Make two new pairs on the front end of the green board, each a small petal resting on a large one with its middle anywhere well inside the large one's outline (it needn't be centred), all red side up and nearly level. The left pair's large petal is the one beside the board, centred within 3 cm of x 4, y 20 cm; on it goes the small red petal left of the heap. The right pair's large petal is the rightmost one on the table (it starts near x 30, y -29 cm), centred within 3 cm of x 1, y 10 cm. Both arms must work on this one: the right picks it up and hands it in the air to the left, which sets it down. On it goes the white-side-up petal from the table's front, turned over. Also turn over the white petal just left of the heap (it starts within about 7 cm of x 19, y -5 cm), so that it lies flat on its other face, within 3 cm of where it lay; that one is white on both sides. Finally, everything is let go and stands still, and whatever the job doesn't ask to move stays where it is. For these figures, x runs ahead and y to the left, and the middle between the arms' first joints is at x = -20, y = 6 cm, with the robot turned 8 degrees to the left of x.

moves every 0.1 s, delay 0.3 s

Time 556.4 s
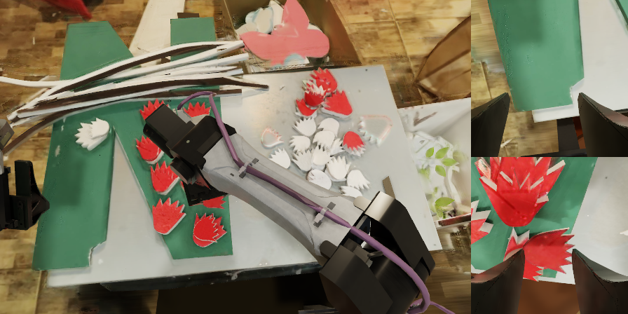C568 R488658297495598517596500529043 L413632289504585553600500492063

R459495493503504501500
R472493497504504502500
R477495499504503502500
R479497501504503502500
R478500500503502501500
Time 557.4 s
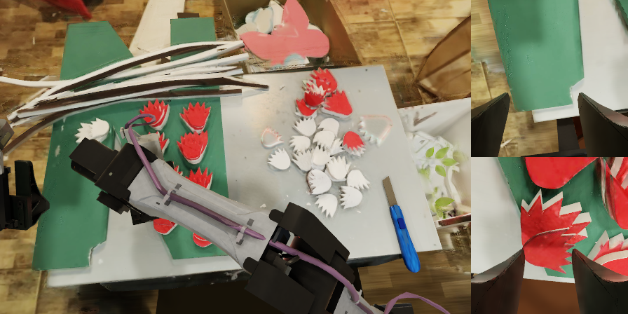C568 R464662289494598519597501525043 L413632289504585553600500492063

R499505501
R501507499
R501507499
R502505498
R502502498
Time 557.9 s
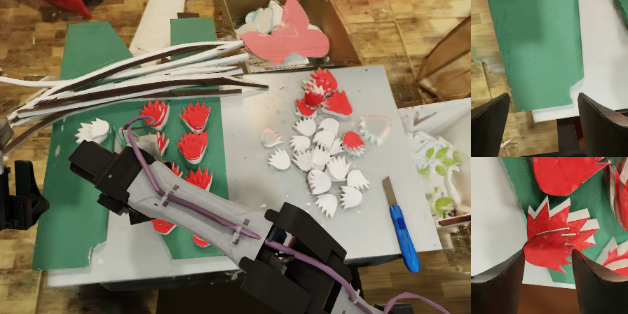C568 R462664290493598520597502524043 L413632289504585553600500492063

hold
R501498499
R501498500
R500497500
R501497500
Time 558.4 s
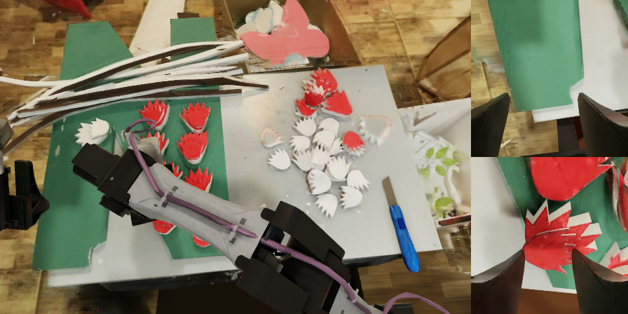C568 R463666290493598520597502524043 L413632289504585553600500492063

R500497500
R500497500
R500497500
R500497500
R500497500
R500497500
R500497500
R500497500
R500497500
R500497500
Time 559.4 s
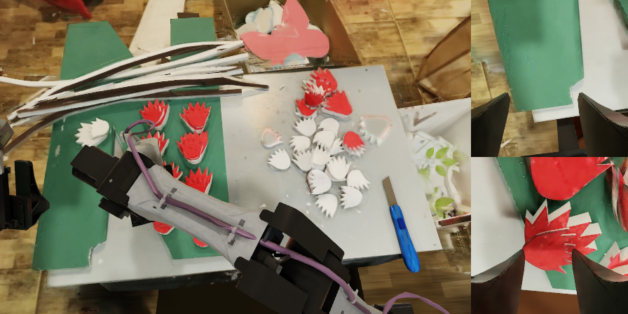C568 R463666289494598521597501524043 L413632289504585553600500492063

R500497500
R500497500
R500498500
R500498500
R500498500
R500498500
R500498500
R500498500
R500498500
R500499499
R500500498
R501500498500500500524
R500499499500500501524
R499498500500500501514
R499498501
R498497501
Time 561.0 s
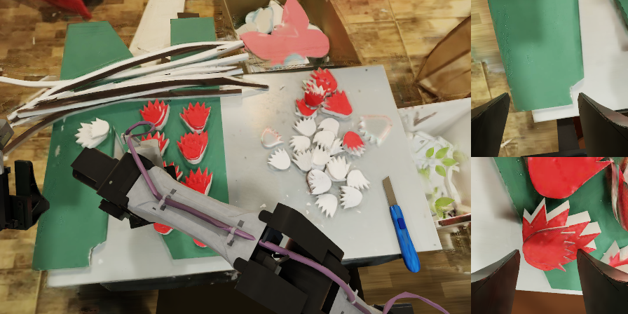C568 R463667289495598521597500524059 L413632289504585553600500492063

R498497501
R495482502
R492467503
R492456505502500503500
R494458506504500504500
R513467502504500503500
R524468502506500504500
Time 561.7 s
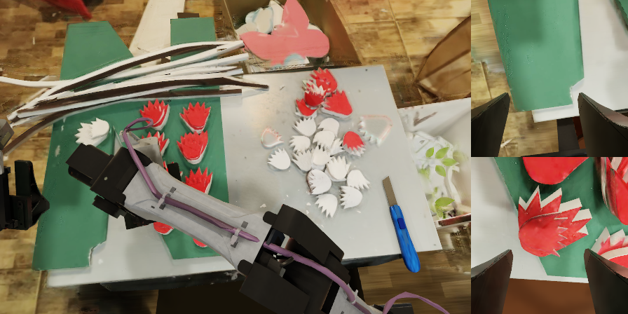C568 R464660289496598520597499524066 L413632289504585553600500492063

R530468501507500504500
R533470503507500503500
R538477504507500502500
R542480506506500501500
R544480506507500501500
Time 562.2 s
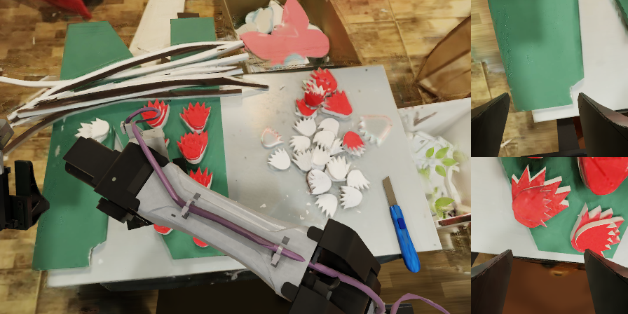C568 R470649287493597525597500524066 L413632289504585553600500492063

R543480506507500501500
R543482504507499501500
R544488505507499501500
R545492504507499501500
R546495504506500500500
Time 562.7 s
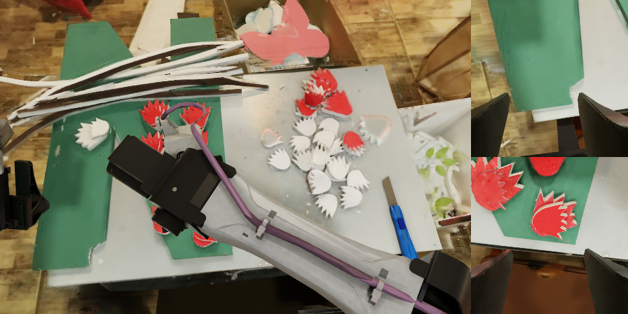C568 R486641286491595531597501524066 L413632289504585553600500492063

R545497503506499500500
R545499504506499500500
R546500503506499499500
R546500502506499499500
R545501502506498500500
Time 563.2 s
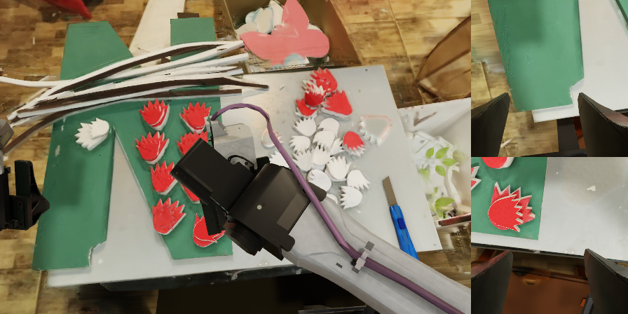C568 R504639286489592539597502523066 L413632289504585553600500492063

R545501502506498500500
R544502500505497500500
R542502499505497500500
R538502499504496500500
R526502499502495500500
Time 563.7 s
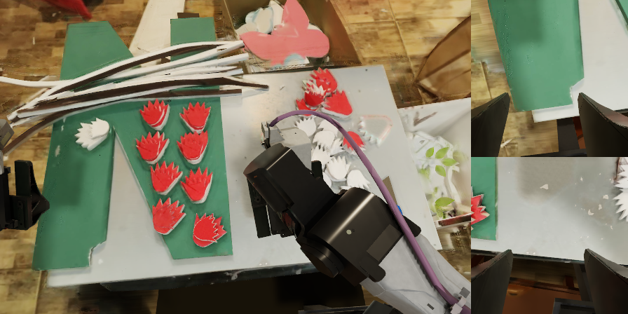C568 R524639286489588547598501521066 L413632289504585553600500492063

R520503499502495500500
R518504499501495500500
R518503499501496501500
R514501500501496501500
R511502500501496501500
